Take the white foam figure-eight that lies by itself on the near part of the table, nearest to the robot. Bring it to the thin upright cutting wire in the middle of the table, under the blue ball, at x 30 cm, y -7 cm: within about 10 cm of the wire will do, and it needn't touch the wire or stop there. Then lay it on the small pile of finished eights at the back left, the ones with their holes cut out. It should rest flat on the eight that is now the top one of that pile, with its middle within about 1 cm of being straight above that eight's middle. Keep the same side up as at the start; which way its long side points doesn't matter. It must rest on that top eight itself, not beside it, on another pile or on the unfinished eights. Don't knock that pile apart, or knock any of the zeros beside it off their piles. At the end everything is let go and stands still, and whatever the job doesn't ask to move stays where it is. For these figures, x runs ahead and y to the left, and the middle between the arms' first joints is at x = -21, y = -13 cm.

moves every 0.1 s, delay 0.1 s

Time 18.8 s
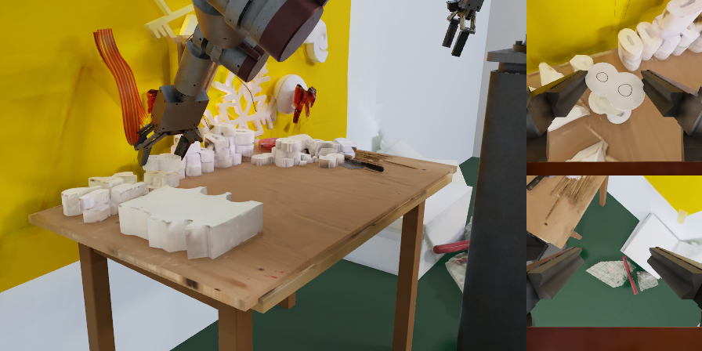C517 R619534618479596518504483598082e682494605 L443580516464575556584500554067e487496405

L500503500
L500502500
L500502500
L501503500
L500503500
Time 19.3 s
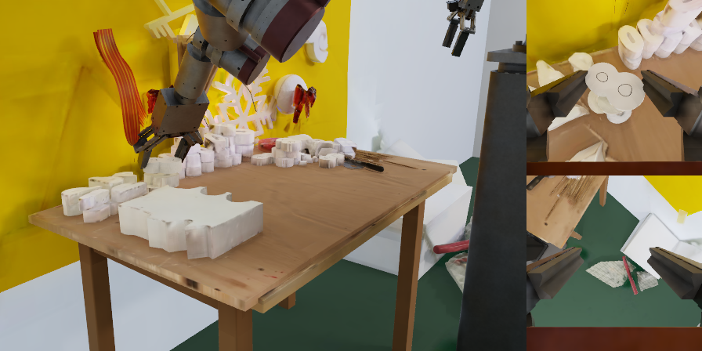C517 R619534618479596518504483598082e682494605 L443581516464575556584500554067e487496405

L500503500
L500502501
L500502501
L500502500
hold
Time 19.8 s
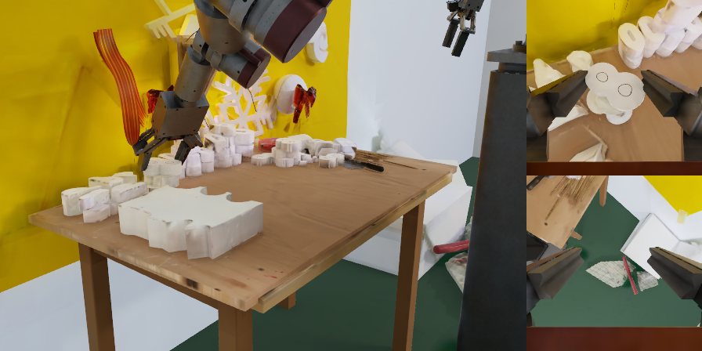C517 R619534618479596518504483598082e682494605 L443582516464575556584500554067e488497406

hold
hold
hold
L500500500500499501517
L500500500500499501517
L502501500500501500512
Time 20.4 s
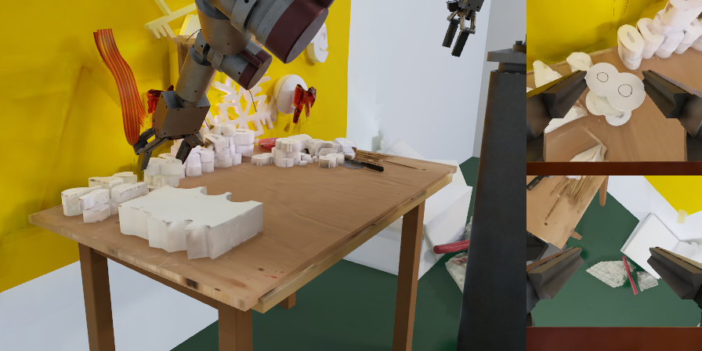C517 R619534618479596518504483598082e682494605 L443582517464574556584500554075e488497406

hold
hold
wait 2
L501491499
L502482498
L505470491
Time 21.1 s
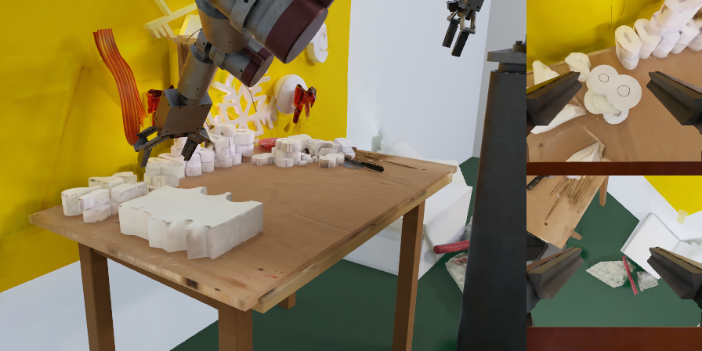C517 R619534618479596518504483598082e682494605 L444580517464574556584500554082e487497404

L508461484
L510460477
L512459473
L506479483
L501496494
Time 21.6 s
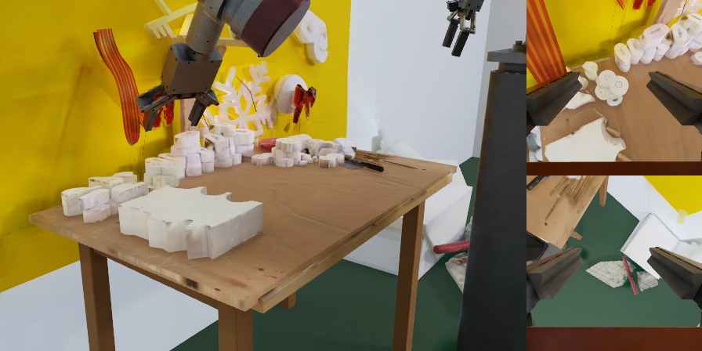C517 R619534618479596518504483598082e682494605 L450560508464574557584500554082e482494394

hold
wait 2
L499505502e500500502
L497516507500502500500e502502506
L495527512500504500500e503503510
L493532512500504499500e504503512
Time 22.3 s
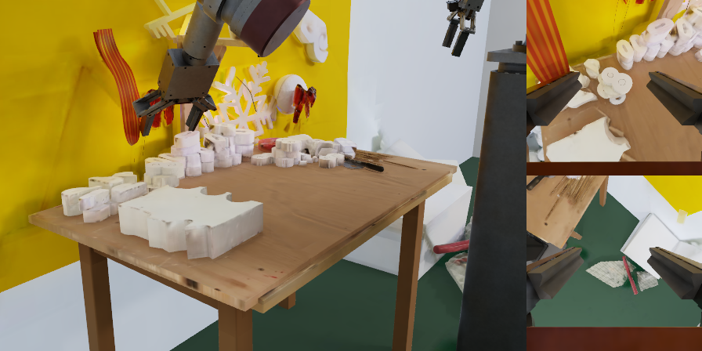C517 R619534618479596518504483598082e682494605 L448566508465575556585501553082e483494394

L494528511501504499500e503502511
L496518507e502501508
L498507503e501501504
hold
hold
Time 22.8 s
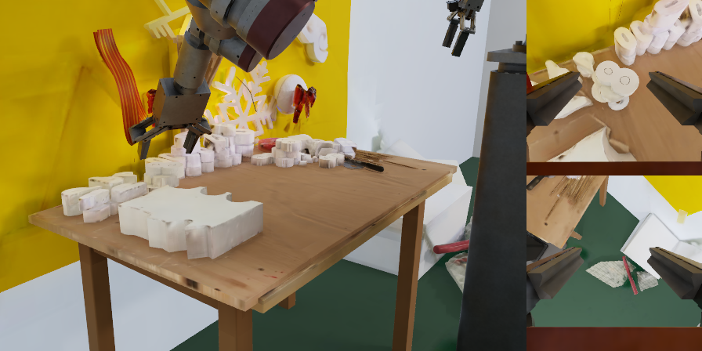C517 R619534618479596518504483598082e682494605 L446576511468575558587499549082e484495398

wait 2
L499505505e502501507
L497515514e506503518
L497516516e507503521
L500507510e504501511
L501500503
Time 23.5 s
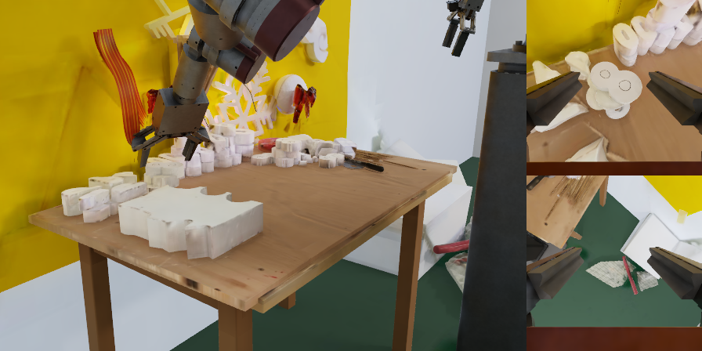C517 R619534618479596518504483598082e682494605 L445581515468575558587499549082e486496403

hold
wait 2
L499502501
L499504501
L499503501499500501500
L499503502
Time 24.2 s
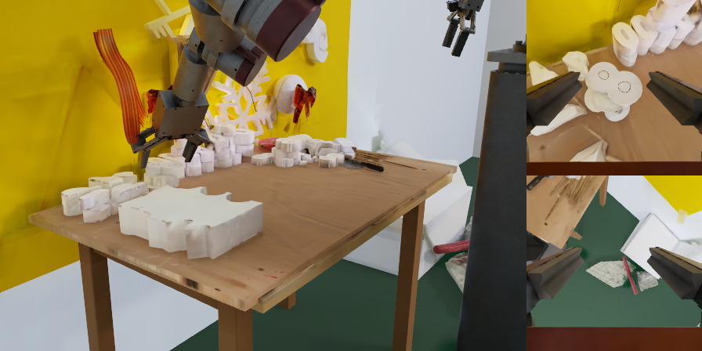C517 R619534618479596518504483598082e682494605 L445582516468575558587500549082e486496404

L500502502
L500502501
L500502501
L500502502
L499502502
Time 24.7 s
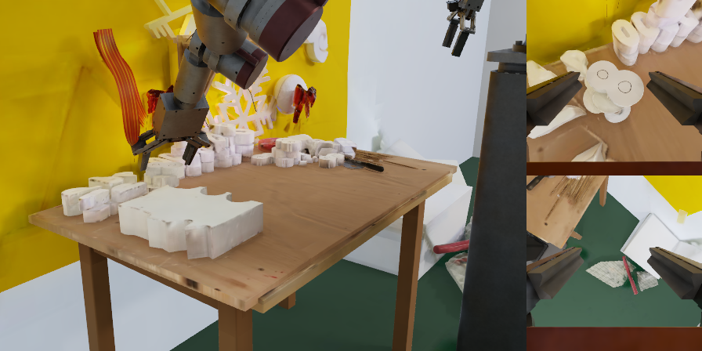C517 R619534618479596518504483598082e682494605 L445583516468575557587501549082e487496405

L499502501
L500502501
L500503502
L500503502
L500502502
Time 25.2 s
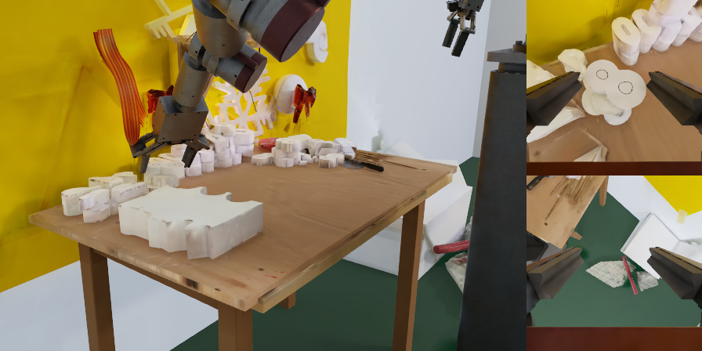C517 R619534618479596518504483598082e682494605 L444585517468575557587501549082e487496406

L500502501
hold
hold
hold
hold
L500500500500500500473
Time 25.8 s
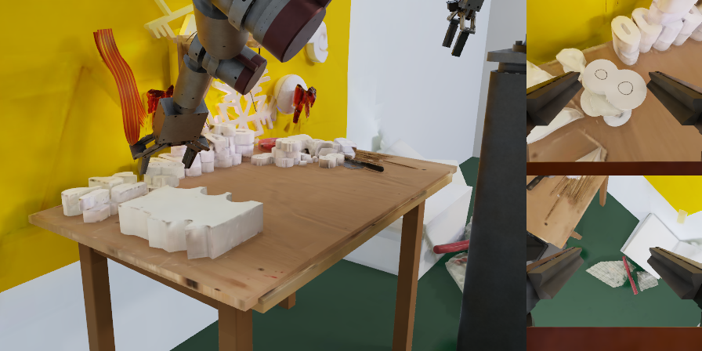C517 R619534618479596518504483598082e682494605 L444585517468575558587501549082e488496407

L500500500500500500473
L500500500500500500482
L500500500500500500489
L500500500500500500489
L500500500500500500489
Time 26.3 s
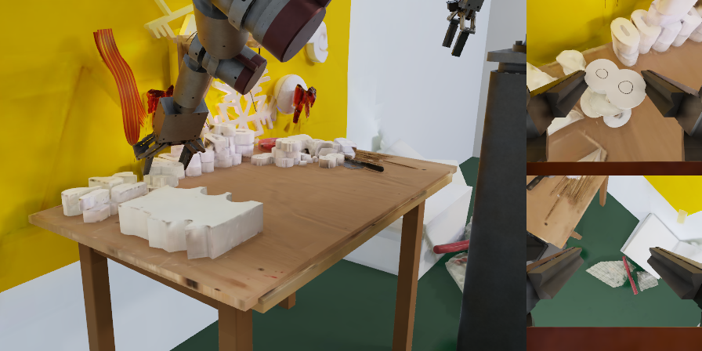C517 R619534618479596518504483598082e682494605 L444585518468575558588501548067e488496407

L499496500
L499492499
L499494497
L498497497
L499499497
L498499497
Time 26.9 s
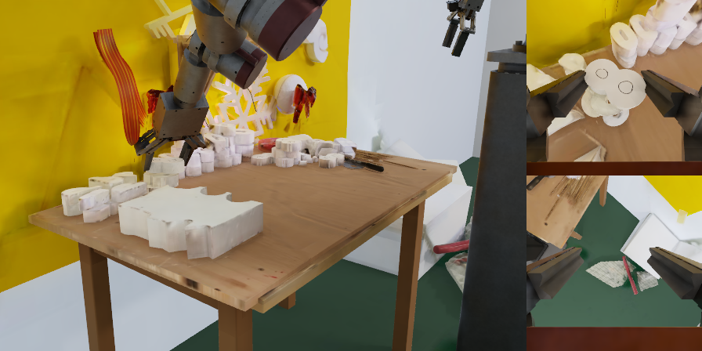C517 R619534618479596518504483598082e682494605 L444583518468575558588500548067e487496406

L499499497
L499498497
L499499497
L499499497
L499499497
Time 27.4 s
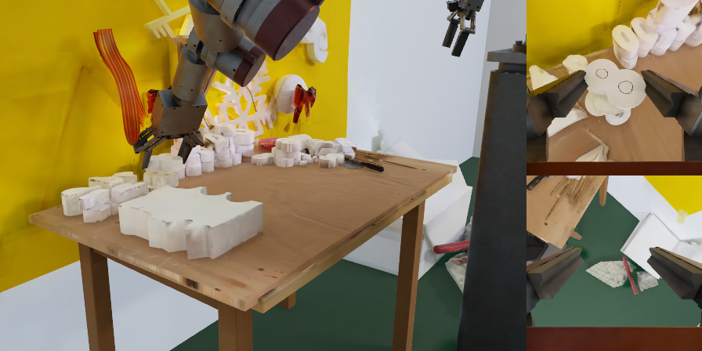C517 R619534618479596518504483598082e682494605 L444582517468574558588500548067e486496405

L499499497
L498499497
L498499497500500499490
L499499498
hold
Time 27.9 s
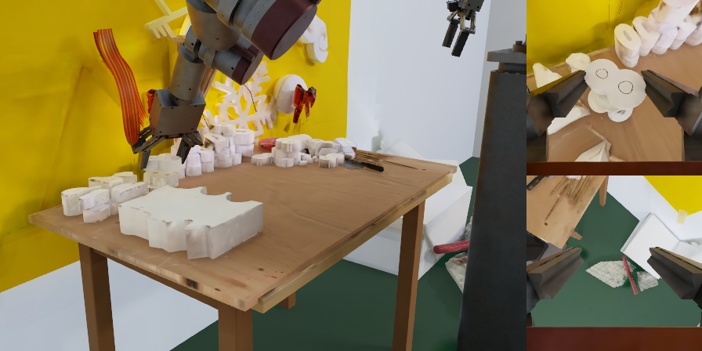C517 R619534618479596518504483598082e682494605 L443581515468575558587500548067e485495403

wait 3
L499501500
L499502501
L499503501501500501490
L500503501
L500503501
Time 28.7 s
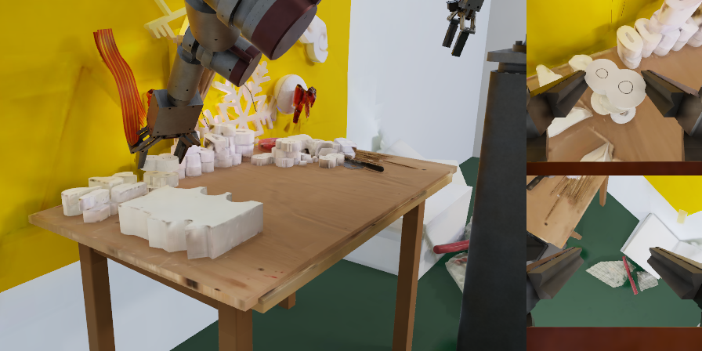C517 R619534618479596518504483598082e682494605 L442581515467574559588500548067e485495403

L500503501
L500502502
L500503502
L499503501
L500502501
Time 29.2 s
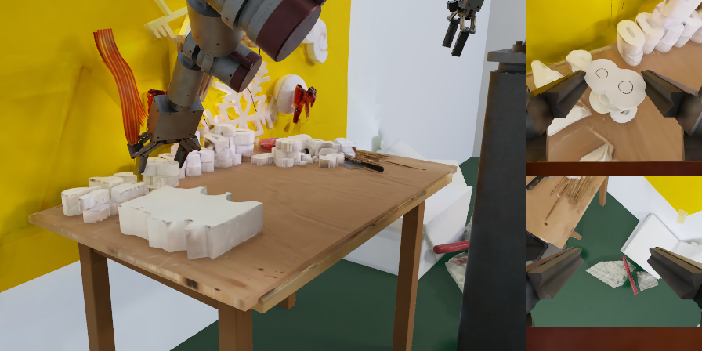C517 R619534618479596518504483598082e682494605 L442584515468574558587500548067e486496404

L500503502
L500502502
hold
hold
hold
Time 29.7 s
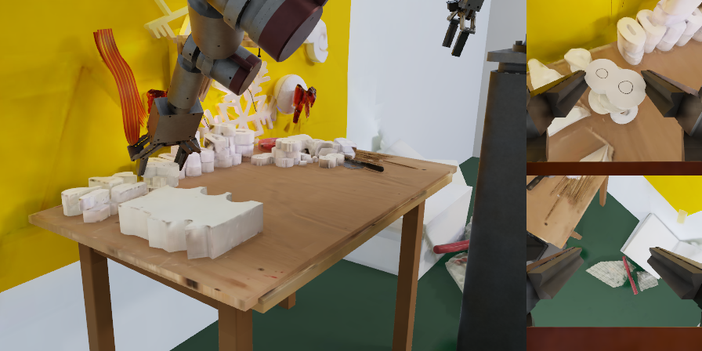C517 R619534618479596518504483598082e682494605 L442585515468574558587500549067e487496405

hold
L500500500500500500516
L500500499500500500516
L500500500500500500512
hold
hold
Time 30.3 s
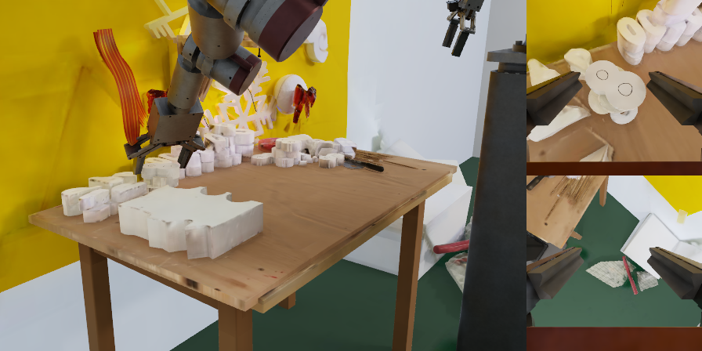C517 R619534618479596518504483598082e682494605 L442585515468574558587500548081e486496404

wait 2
L501491498
L501482497
L503471490
L506462483
L509458476
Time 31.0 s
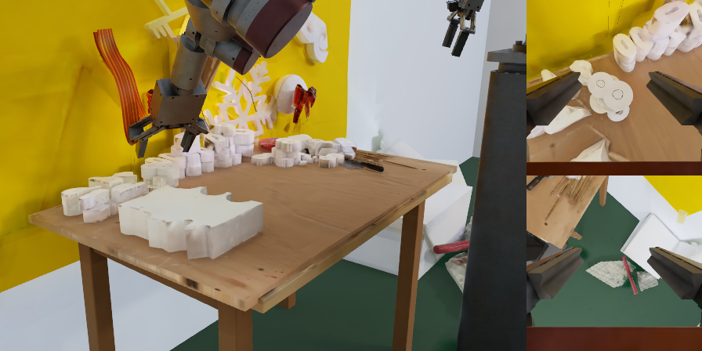C517 R619534618479596518504483598082e682494605 L445574515468574559588499548081e483494400

L510459472
L506477483
L499496493
L499501498
hold
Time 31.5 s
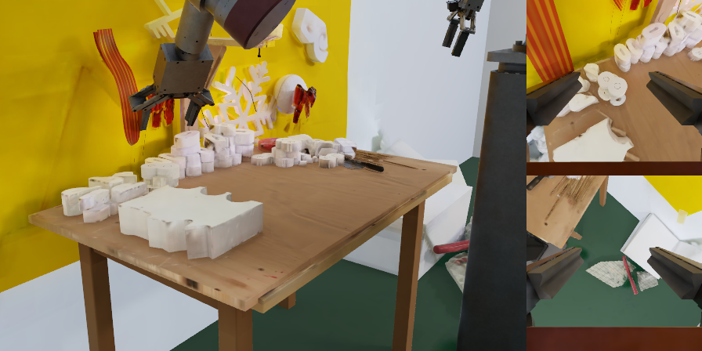C517 R619534618479596518504483598082e682494605 L448561507468574559588500548081e480491390

hold
hold
hold
hold
hold
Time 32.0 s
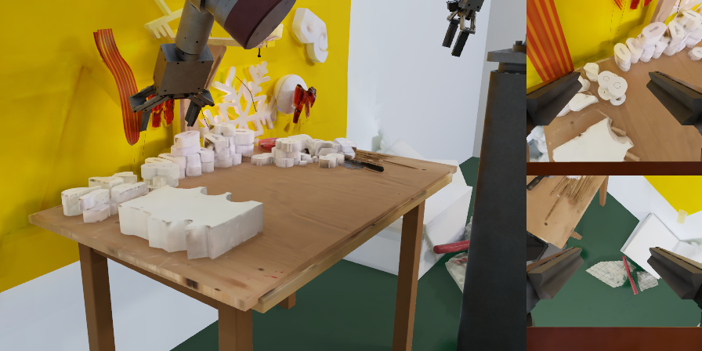C517 R619534618479596518504483598082e682494605 L448561507468574559588500548081e480491390

hold
hold
hold
hold
hold
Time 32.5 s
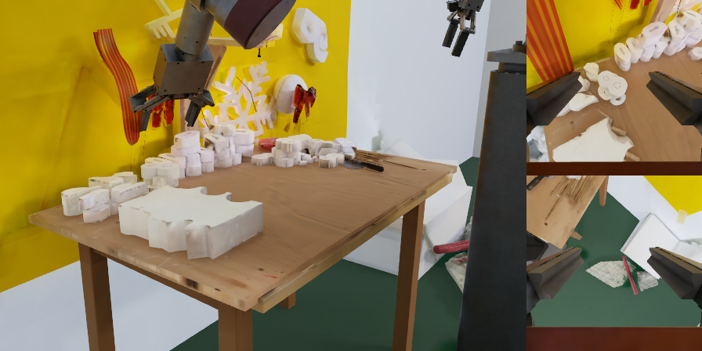C517 R619534618479596518504483598082e682494605 L448561507468574559588500548081e480491390

hold
hold
hold
hold
hold
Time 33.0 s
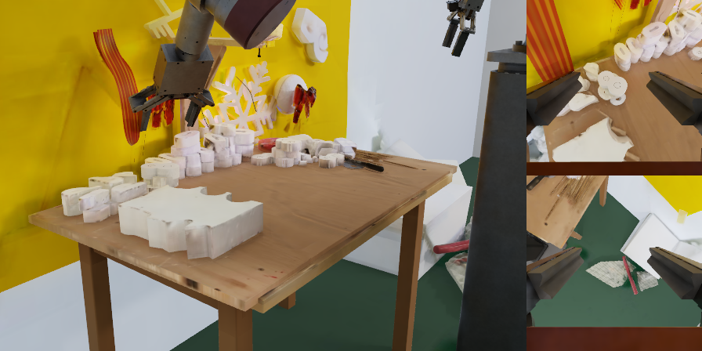C517 R619534618479596518504483598082e682494605 L448561507468574559588500548081e480491390

done
